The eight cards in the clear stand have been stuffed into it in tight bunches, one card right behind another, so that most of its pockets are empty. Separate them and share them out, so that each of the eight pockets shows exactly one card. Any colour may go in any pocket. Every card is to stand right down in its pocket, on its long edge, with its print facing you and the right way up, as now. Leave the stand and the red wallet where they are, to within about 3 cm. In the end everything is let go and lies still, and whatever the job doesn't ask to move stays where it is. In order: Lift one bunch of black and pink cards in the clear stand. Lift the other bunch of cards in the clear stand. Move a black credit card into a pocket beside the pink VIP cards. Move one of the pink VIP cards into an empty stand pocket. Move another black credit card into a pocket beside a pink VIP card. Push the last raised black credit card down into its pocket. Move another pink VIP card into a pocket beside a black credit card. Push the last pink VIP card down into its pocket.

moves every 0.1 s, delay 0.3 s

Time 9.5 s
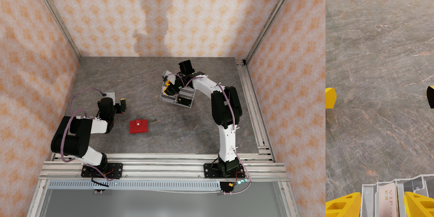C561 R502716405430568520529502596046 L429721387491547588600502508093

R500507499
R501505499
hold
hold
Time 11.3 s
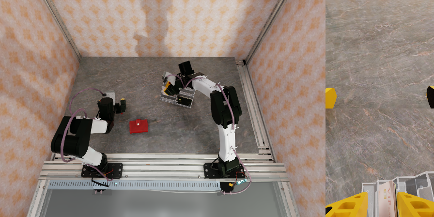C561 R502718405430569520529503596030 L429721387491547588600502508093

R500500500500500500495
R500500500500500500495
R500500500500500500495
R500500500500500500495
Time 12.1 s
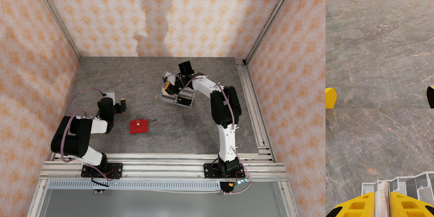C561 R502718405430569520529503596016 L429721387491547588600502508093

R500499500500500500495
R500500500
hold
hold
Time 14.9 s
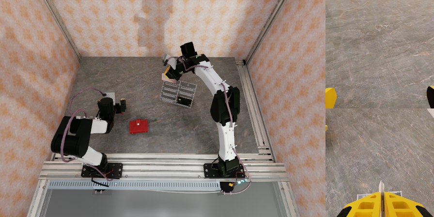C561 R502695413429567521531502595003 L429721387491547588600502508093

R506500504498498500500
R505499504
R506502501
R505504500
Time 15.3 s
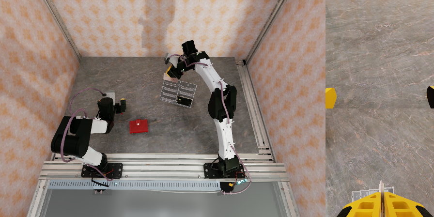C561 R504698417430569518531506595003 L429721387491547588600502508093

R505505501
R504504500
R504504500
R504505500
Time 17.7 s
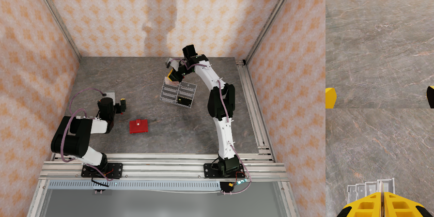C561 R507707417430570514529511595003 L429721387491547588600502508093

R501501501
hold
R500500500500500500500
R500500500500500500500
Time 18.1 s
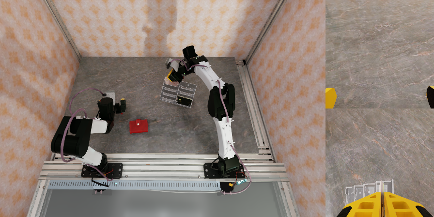C561 R506708417428568514528510595003 L429721387491547588600502508093

hold
hold
R500500501500500500521
R501500502500500500521
R501500502500500500512
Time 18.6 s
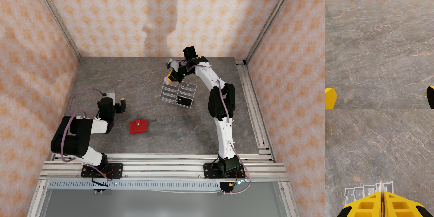C561 R506708417427567514528510596003 L429721387491547588600502508093

R501498503
R501495503
R501492503
R501485503
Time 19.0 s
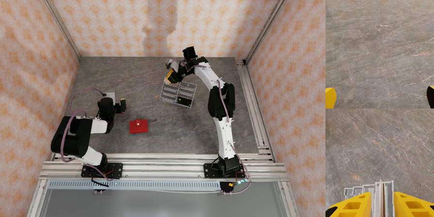C561 R506709417427567514527510596023 L429721387491547588600502508093

R501480503
R502472500
R503468497
R507469487500500499522
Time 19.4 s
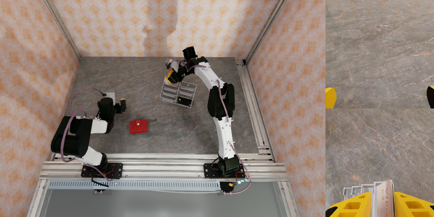C561 R506708418427567514527510596023 L429721387491547588600502508093

R511471478500501498522
R517478466500501496512
R522473459504501496500
R520467467508502496500
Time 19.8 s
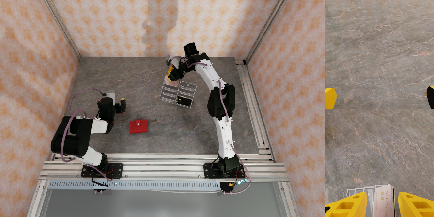C561 R506704418427567513527510596039 L429721387491547588600502508093

R521474475512502496500
R523486481513502496500
R522495484511503495500
R523500487512503495500
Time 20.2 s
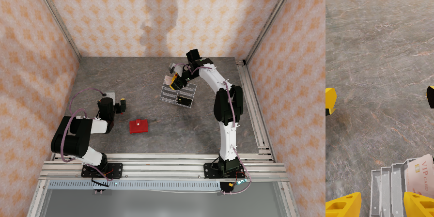C561 R512704402430571508527516595045 L429721387491547588600502508093

R522501490513502495500
R521500491513502495500
R517499498513502496500
R513499503513502497500
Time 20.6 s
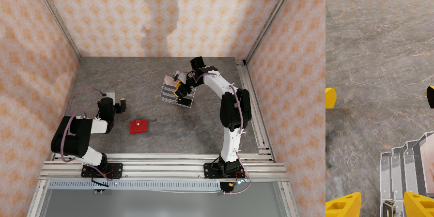C561 R517710394433574508528515595045 L429721387491547588600502508093

R511498505512502497500
R508492507511502498500
R506489509511502498500
R504488510511502499500
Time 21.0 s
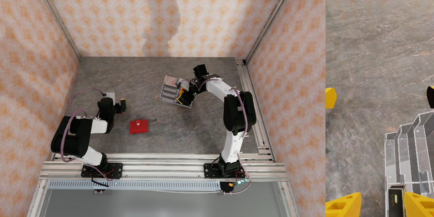C561 R522717389435575510529513595045 L429721387491547588600502508093

R504490509510502498500
R504490509509502498500
R504491510509502498500
R504493509508502498500
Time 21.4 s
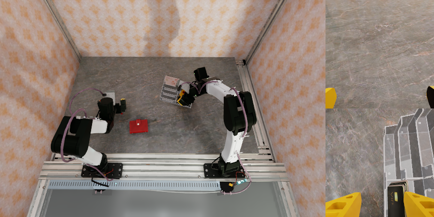C561 R523721389435575511529511595045 L429721387491547588600502508093

R504496507507502498500
R504495507507502498500
R504493507506502498500
R504491508506502498500
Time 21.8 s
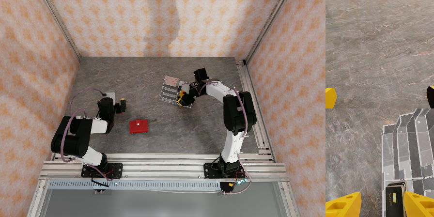C561 R523722389435575513529509595045 L429721387491547588600502508093

R504491507506502498500
R504491507506502498500
R505491507505502498500
R504491506505502498500
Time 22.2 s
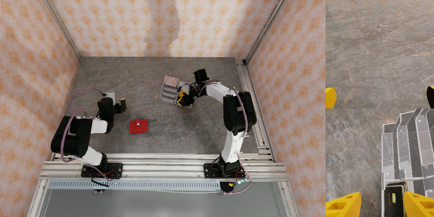C561 R523723390435575514529508595045 L429721387491547588600502508093

R503491505504501498500
R502490503504501499500
R500491502
R499495501
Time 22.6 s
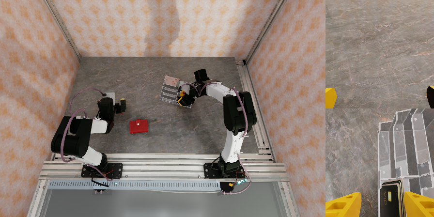C561 R524723391436575516530505595045 L429721387491547588600502508093

R499499500
R499502499
R499502499
R499502499
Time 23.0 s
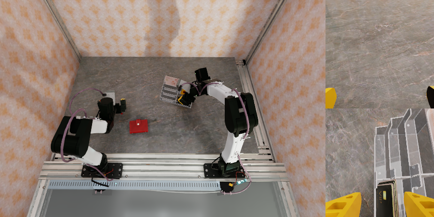C561 R524720392437575519531502595045 L429721387491547588600502508093

R499502499
R499502499
R499502499
R499502499
R499502499
R500502499
R500502499
R500502499
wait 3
R500503501496499501500
R499506502493499502500
R499508503491499503500
R499510502490499503500
R500509499492499503500
R499508498494499503500
R498504498495499503500
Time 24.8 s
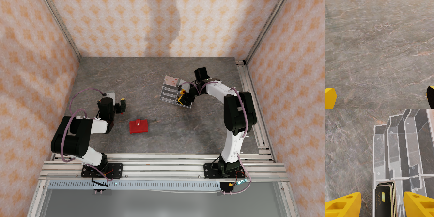C561 R524722392437576517531505595045 L429721387491547588600502508093

R499504498496499503500
R499504498496499502500
R499504498496499502500
R499504498496499502500
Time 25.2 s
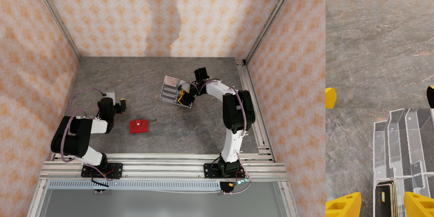C561 R524723392436576515531507595045 L429721387491547588600502508093

R499504498496499502500
R500503499497499502500
hold
hold
hold
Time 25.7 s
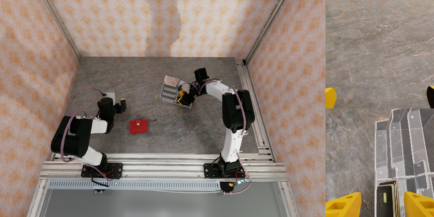C561 R524724392435575513530509595045 L429721387491547588600502508093

hold
hold
R500501500500500499495
R500501500500500499495
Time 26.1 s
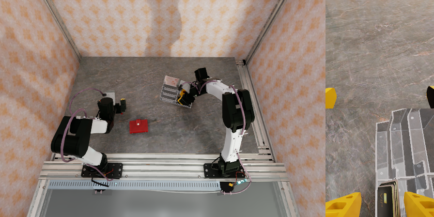C561 R524724392434574512530511595045 L429721387491547588600502508093

R500500500500500499494
R500500501500500499494
R500499501500500499494
R500499501501500500494
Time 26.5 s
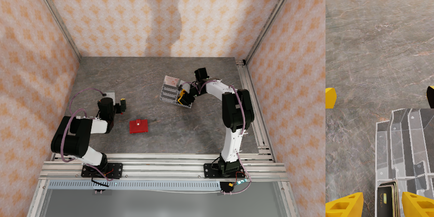C561 R524724392434574512529511595040 L429721387491547588600502508093

R500499500501501500494
R500499500501501500494
R501499499500500499494
R501499499500500499494
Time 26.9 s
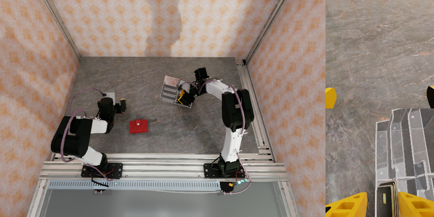C561 R524724392434574511529512595032 L429721387491547588600502508093

R501499499500501499494
R501499500501500500494
R500499499500500500494
R500499499500500500494
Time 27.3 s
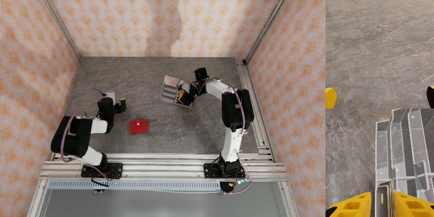C561 R524724392434575511529512595022 L429721387491547588600502508093

R500499499500500500494
R500499499500500500495
R500499499500500500495
hold
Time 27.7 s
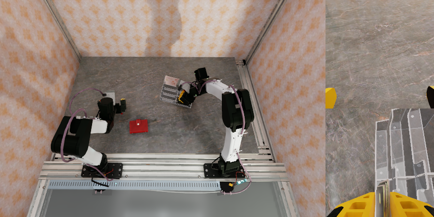C561 R524724392434575511529511595014 L429721387491547588600502508093

hold
hold
hold
hold
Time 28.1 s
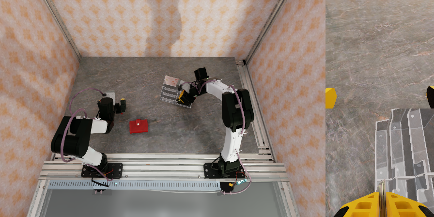C561 R524724392434575511529511595007 L429721387491547588600502508093

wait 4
R501497500
R501495502
R501491503
R501487505
R501482506
R501477508
R501471509
R501467510503500501500
R502463510504500501500
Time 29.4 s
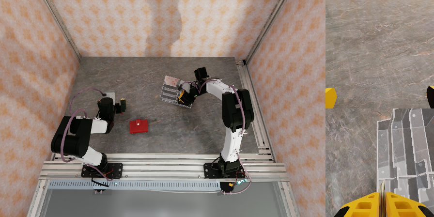C561 R524724392435575510530513595006 L429721387491547588600502508093

R502460511504500501500
R503456511504500502500
R503453511504500503500
R504451511504500504500
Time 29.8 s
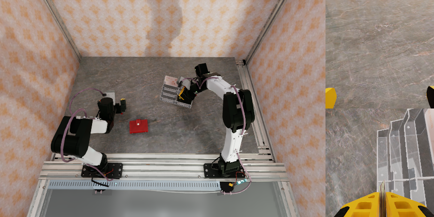C561 R524717393435575510530513595006 L429721387491547588600502508093

R504449511504500505500
R504453515504500506500
R505458519504499508500
R506470525502498508500
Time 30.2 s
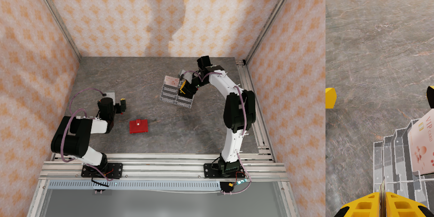C561 R525704397435575513531511594006 L429721387491547588600502508093

R506484527500498507500
R503501521497498505500
R502511516495497504500
R502509515496497504500
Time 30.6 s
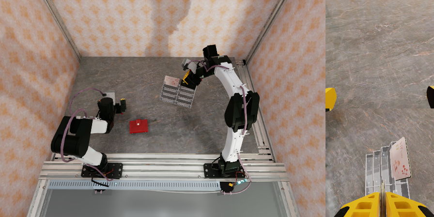C561 R528690405432571520532505594006 L429721387491547588600502508093

R502505518498497505500
R502505514499498505500
R500508510498497504500
R498511508498497504500
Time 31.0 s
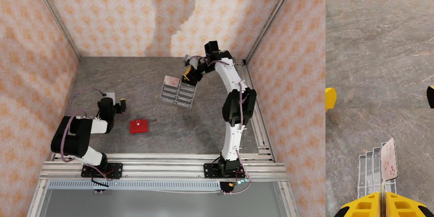C561 R530692408432571517532508594006 L429721387491547588600502508093

R497512509499497504500
R497514507499498504500
R497515507499498504500
R498517507499498504500
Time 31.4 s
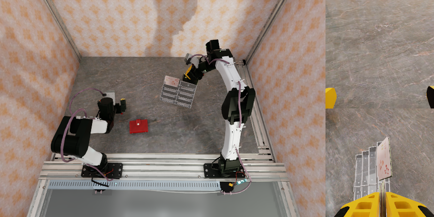C561 R531693410432571517532508594006 L429721387491547588600502508093

R497515508500498505500
R497512509501498505500
R497509509501498505500
R497507509501498505500
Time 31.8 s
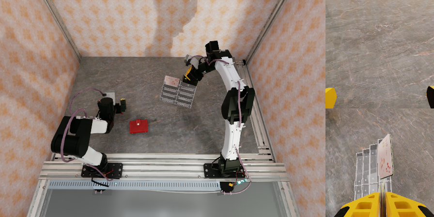C561 R531695409432572515532510594006 L429721387491547588600502508093

R497507509501498505500
R497507509501498504500
R498507508501499504500
R498504506
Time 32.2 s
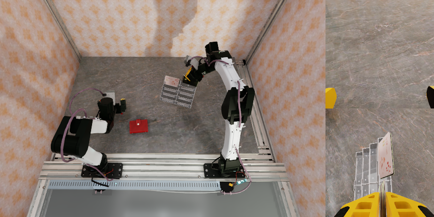C561 R531696409432571515531510594006 L429721387491547588600502508093

R498499503
R498498501
hold
hold
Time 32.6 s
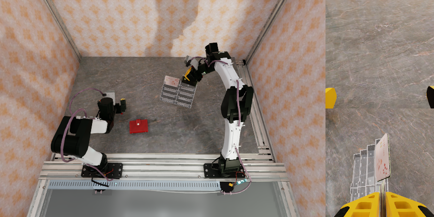C561 R530698411429569515530510595006 L429721387491547588600502508093

hold
R500503498499500498495
R501505498499500498495
R501507498498500497500
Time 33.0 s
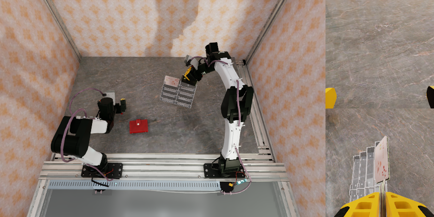C561 R530697412428568515530510595006 L429721387491547588600502508093

R502509497498500497500
R502511497498500496500
R502512497498500496507
R502514497498500496500
R502515497498500496500
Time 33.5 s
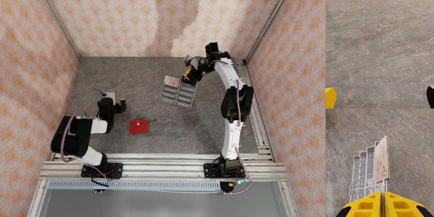C561 R530698412428568515530510595004 L429721387491547588600502508093

R502513498499500496500
R502509499500501497500
R501507500500501497500
R501506500500501497500
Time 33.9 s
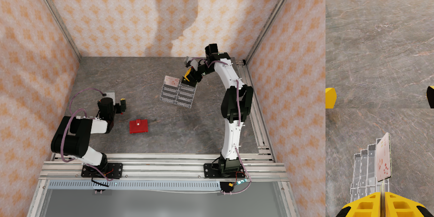C561 R530699411429569514529511595004 L429721387491547588600502508093

R501502500501501497500
R502503500500501497500
R502502499
hold
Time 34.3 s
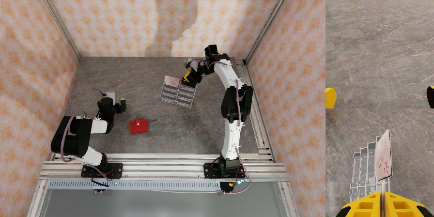C561 R530701411429569514530511595004 L429721387491547588600502508093

hold
hold
R501498499
R500498499
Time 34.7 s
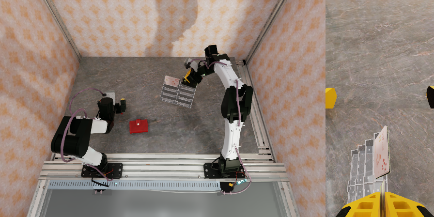C561 R531702411431571515530510595004 L429721387491547588600502508093

R500498499
R500498499
R500498499
R500498499
R500498499
hold
R500498500
R500498500
R500498500
R500498500
R500498500
hold
R500498500
R499501500501500499500
R499504499500500498500
R498506498500500497500
R497509496499500496500
R497510496498500496500
R497511496498500497500
R498511496498500497500
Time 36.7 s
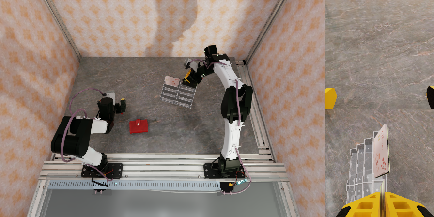C561 R531703411433572515531509595004 L429721387491547588600502508093

R498512496498500498500
R497513497498500498500
R497513497498500498500
R497510499
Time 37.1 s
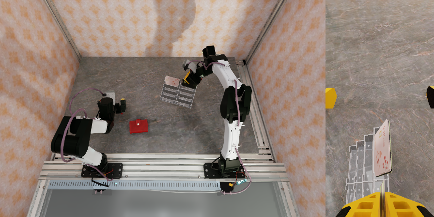C561 R531704411435574514531509595005 L429721387491547588600502508093

R498508499
R498507500
R498507500
R498507500
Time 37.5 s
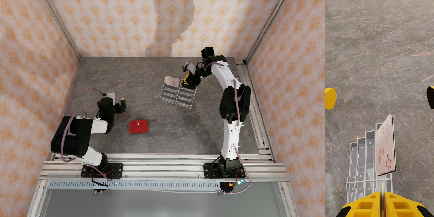C561 R530706410436576513531510595005 L429721387492547588600502508093

R498507500
R498506500
R498504501
R499502502
R499501502
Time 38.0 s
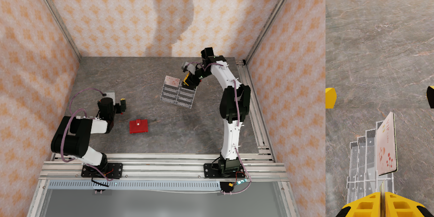C561 R530707409436576513531510595005 L429721387492547588600502508093

hold
hold
hold
hold
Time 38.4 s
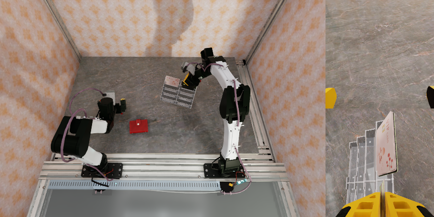C561 R530708410436576513531510595005 L429721387492547588600502508093

R500501501500500500514
R500501502500500500505
R501501503
R501501505
R502501507500500500510
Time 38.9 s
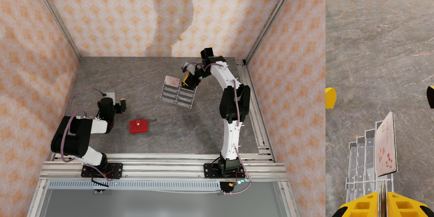C561 R530708410436576513531510595011 L429721387492547588600502508093

R503502508499500500510
R503503505498500500510
R503503502498500500505
R503503499
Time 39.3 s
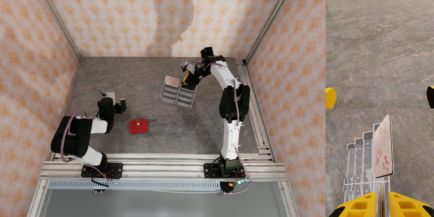C561 R530707411436576514531509595015 L429721387492547588600502508093

R503503498
R503503498
R502503497
R502503498
